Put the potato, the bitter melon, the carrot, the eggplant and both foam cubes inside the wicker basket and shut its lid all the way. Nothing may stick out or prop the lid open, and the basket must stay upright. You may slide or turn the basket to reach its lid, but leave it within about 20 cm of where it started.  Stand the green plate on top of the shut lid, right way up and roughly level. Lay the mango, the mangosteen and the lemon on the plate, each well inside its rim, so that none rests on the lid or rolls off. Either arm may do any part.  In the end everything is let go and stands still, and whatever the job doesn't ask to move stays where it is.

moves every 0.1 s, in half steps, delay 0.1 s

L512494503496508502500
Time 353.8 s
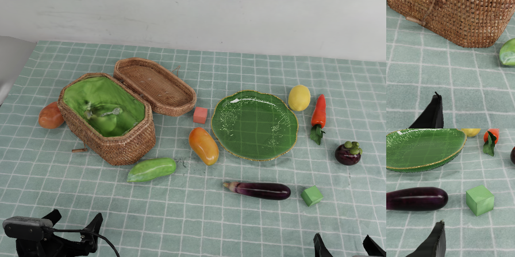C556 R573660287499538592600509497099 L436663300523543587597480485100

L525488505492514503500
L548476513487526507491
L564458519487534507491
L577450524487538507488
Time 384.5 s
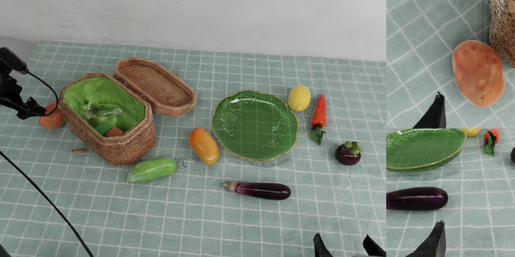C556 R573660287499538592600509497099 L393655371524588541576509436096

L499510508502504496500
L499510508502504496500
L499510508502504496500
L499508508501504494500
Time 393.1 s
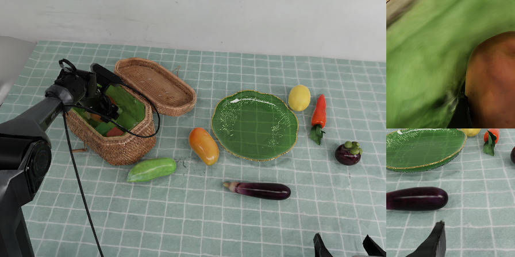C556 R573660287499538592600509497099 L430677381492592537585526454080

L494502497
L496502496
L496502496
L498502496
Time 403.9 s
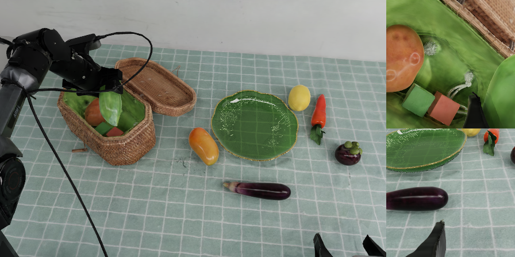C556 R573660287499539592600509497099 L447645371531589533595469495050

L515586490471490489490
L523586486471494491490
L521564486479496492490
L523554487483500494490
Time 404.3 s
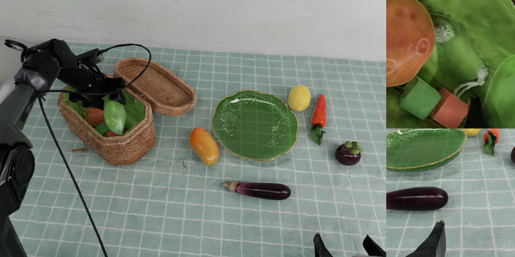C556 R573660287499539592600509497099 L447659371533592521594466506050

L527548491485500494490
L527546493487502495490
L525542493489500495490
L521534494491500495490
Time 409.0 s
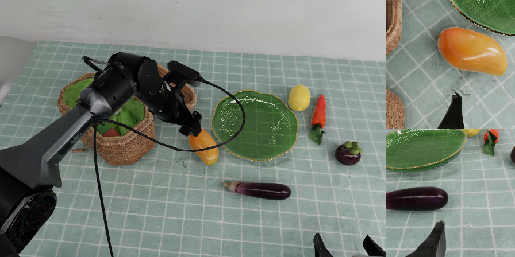C556 R573660287499539592600509497099 L497646345536592518569487428073

L573504470517536510500
L573504470517536510500
L576502474517536508500
L576502474519534508500
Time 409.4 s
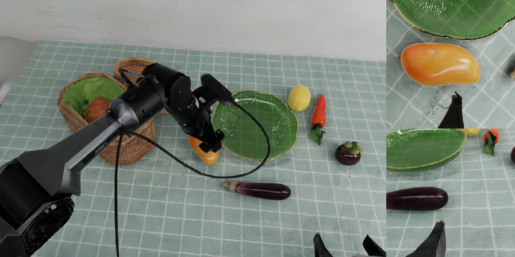C556 R573660287499539592600509497099 L507648339534593516555494417073

L575504472519534508500
L575506470519536506500
L575506470519536506500
L575506470519536506500
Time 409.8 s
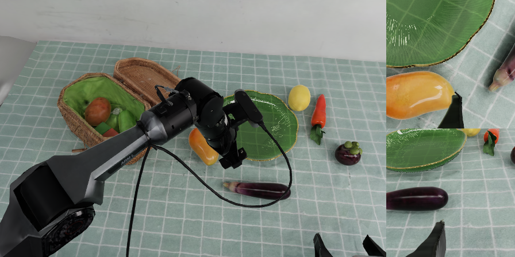C556 R573660287499539592600509497099 L521652331533593514535502406073

L575506470519534504500
L575506470521534504500
L569506470519534504500
L550500483516524502500
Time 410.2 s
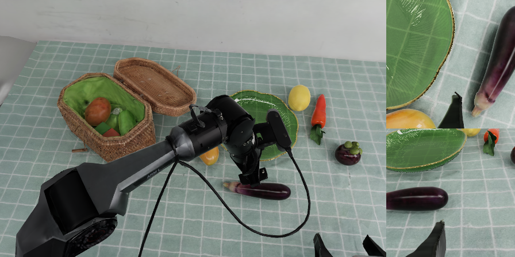C556 R573660287499539592600509497099 L533655323532594514516509402073

L541498488514520500500
L535498492514518500500
L535498492514518499500
L533496492512516499500
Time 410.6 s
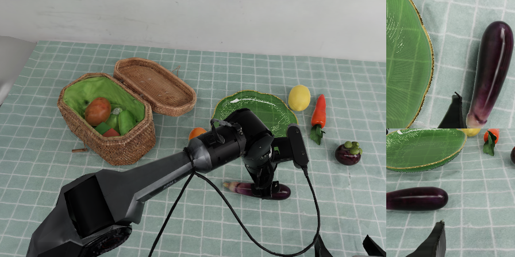C556 R573660287499539592600509497099 L539657319532594514505513401073

L528492497512512499500
L524490501512510497500
L518490502510508497500
L520492502510508497500
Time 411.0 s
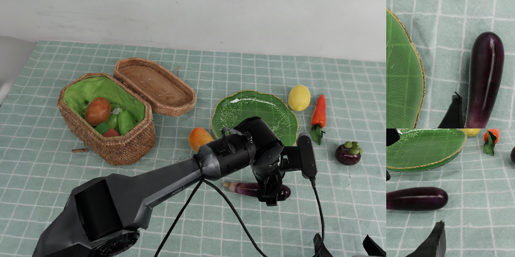C556 R573660287499539592600509497099 L542658317533593514499515401073

L522490502510508497500
L522490502510508497500
L519488504510506497500
L513488507508504497500
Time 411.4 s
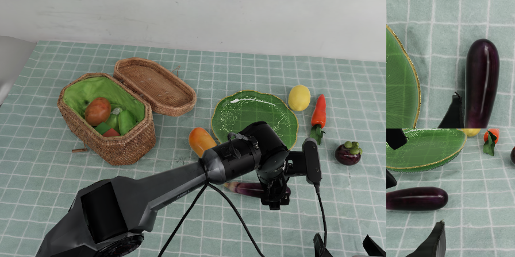C556 R573660287499539592600509497099 L544659316533593514496517402073

L507486509508502497500
L505486512508502497500
L505486512508502497500
L505484510508502497500
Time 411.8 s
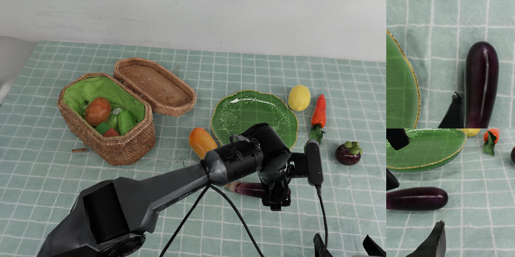C556 R573660287499539592600509497099 L545660316533593515495518402073

L505486508506500495500
L505490506
L504492504
L500494502
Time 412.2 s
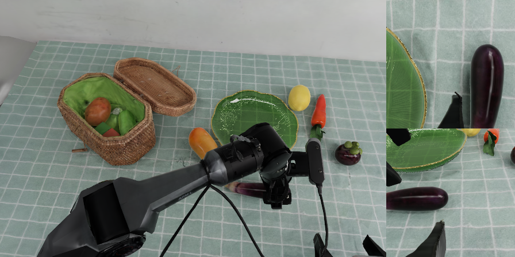C556 R573660287499539592600509497099 L545659317534592517494520402073

L500494500
L500496500
hold
hold
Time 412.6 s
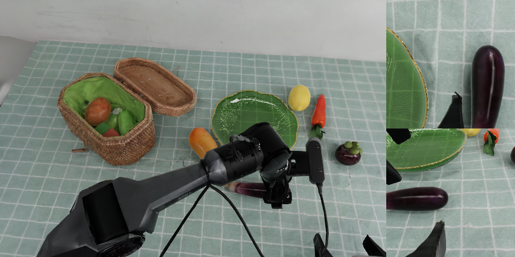C556 R573660287499539592600509497099 L546658317535592518494521402073

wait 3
L502520504498502504500
L505540506497502506500
L507562509495502509500
L507578513493500511500
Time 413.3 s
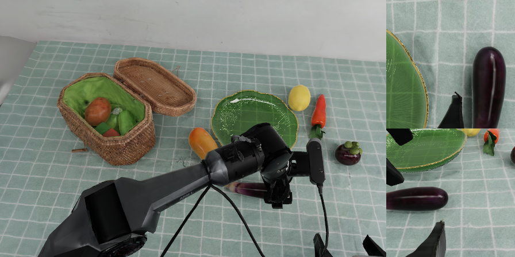C556 R573660287499539592600509497099 L546660317534593517493520402073

L510582515493500511500
L510574515495500509500
L507556513495500507500
L507544511494498505500
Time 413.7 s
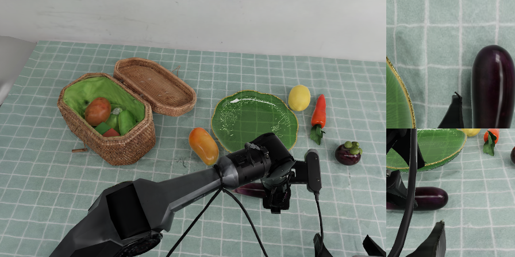C556 R573660287499539592600509497099 L547672318528595514491518402073

L505538510
L503536508494498505500
L501534506494498505500
L500530504494498503500
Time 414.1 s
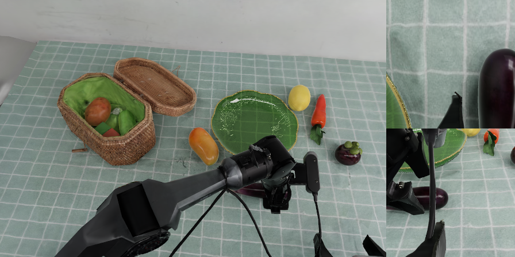C556 R573660287499539592600509497099 L549677320527595514491517402073

L496528502494498505500
L498526502494500503500
L500528504494500503500
L500528504494498503500
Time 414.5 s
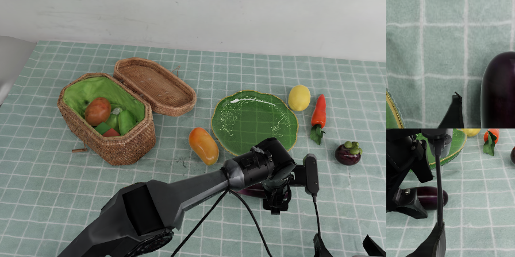C556 R573660287499539592600509497099 L549681320525596513490516402073

L498520502
L498514500496498502460
L498510500496498502460
L498510500496498502460
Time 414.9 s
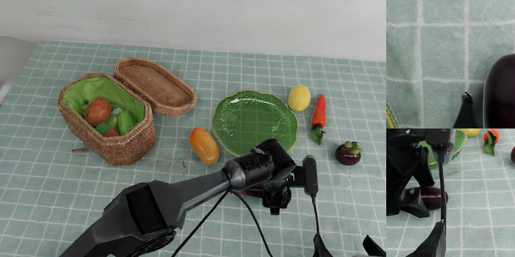C556 R573660287499539592600509497099 L549682321525596513490516402050

L496510498496498502460
L494510499496498502462
L494510499496498502462
L494510499496498502463
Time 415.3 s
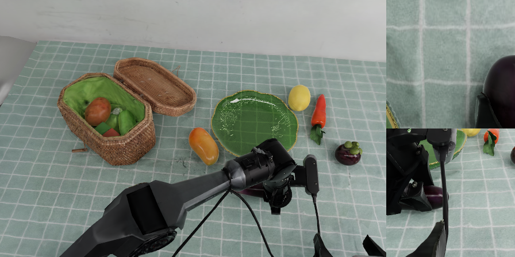C556 R573660287499539592600509497099 L550682321526596513490516402038

L494508499
L496508496
L496508496
L498508498
L498508498
L498506498
L498506498
L498506498
L498506498
L498506498
L498506500
L498504500
L498504498
L498506498
L498504500
L498504500
L498504500
L498504500
L498504498
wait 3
L496476498502500498490
L494450499503500494490
L479412506505502491490
L468374520509502487490
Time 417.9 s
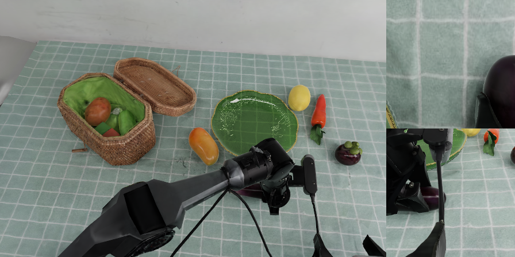C556 R573660287499539592600509497099 L547682320523597511491513401038

L461360532512504485490
L457360545516506482490
L451382546516506484490
L448400544515506486490
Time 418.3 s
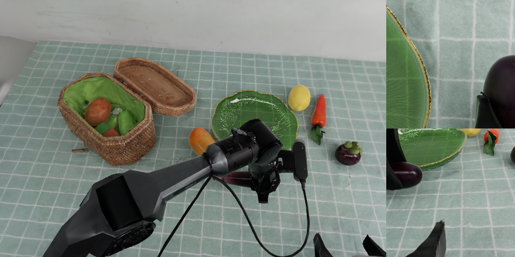C556 R573660287499539592600509497099 L538668324525596513491515402038

L446408544515506488490
L447410546515506488490
L445412548517508488490
L443414548517508488490
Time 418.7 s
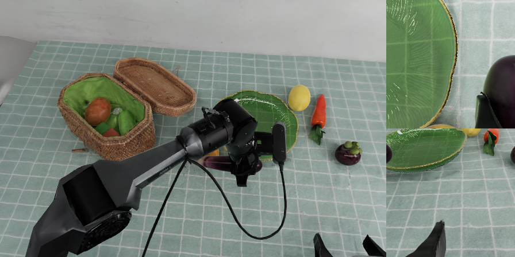C556 R573660287499539592600509497099 L526661331526596514490517402038

L441418547517508488490
L439420547517506488490
L439424547517506490490
L439424549517508490490
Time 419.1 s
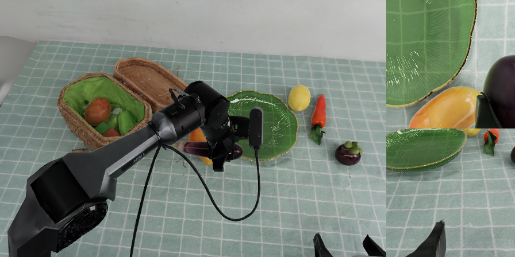C556 R573660287499539592600509497099 L516656336526595515489519402038

L437426547519508490490
L434428545519508490490
L432430543519506492490
L434432545519506492490
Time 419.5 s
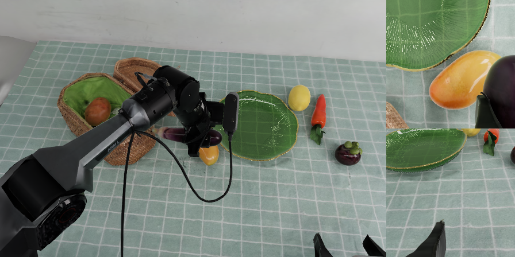C556 R573660287499539592600509497099 L504652343527595517487521403038

L434434545519508492490
L432436543519508492490
L430438542519508492490
L428438542519508494490
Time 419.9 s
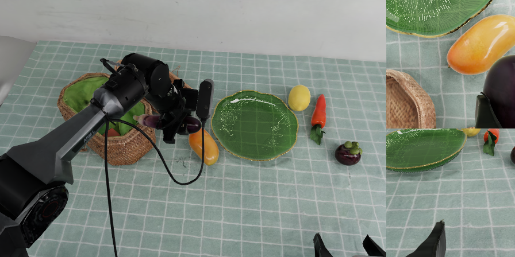C556 R573660287499539592600509497099 L491649349528594520486524404038

L428440540521506494490
L428444540521506494490
L426448538519508494490
L426450542521508494490
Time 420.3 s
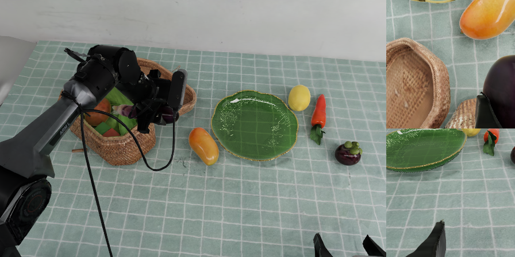C556 R573660287499539592600509497099 L478647355530593522485527405038

L426456540519508494490
L427462536520508496490
L435470533516508496490
L443478528514508497490
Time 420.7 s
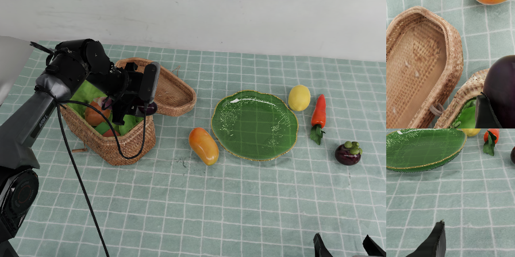C556 R573660287499539592600509497099 L464647361532592524484530406038

L454492525510506497490
L460506522506506497490
L472520517502508500490
L479526512500508500490
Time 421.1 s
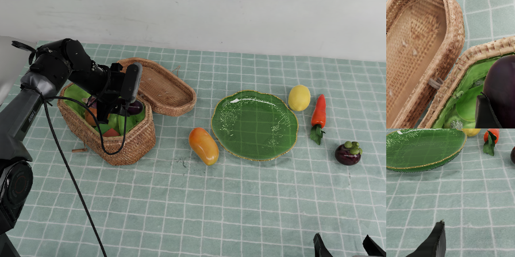C556 R573660287499539592600509497099 L456652363534592521483528405038

L489526507498506500490
L497524506498506500490
L501506508
L501502510504504500490
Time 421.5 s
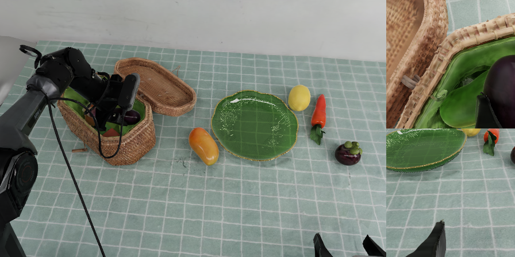C556 R573660287499539592600509497099 L454661362534593513481520404038

L503498510506504499490
L503500510506504499490
L503494512508504499490
L503488514510504499490
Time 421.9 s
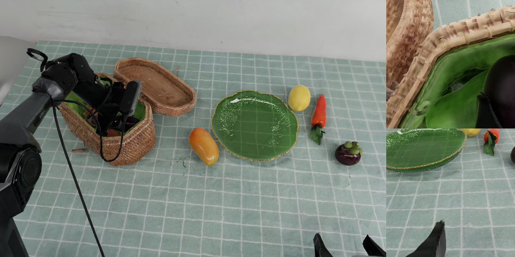C556 R573660287499539592600509497099 L454666360534594507481515403038

L504486518510504499490
L504486518510504501490
L502486518510504501490
L502486518510506501490
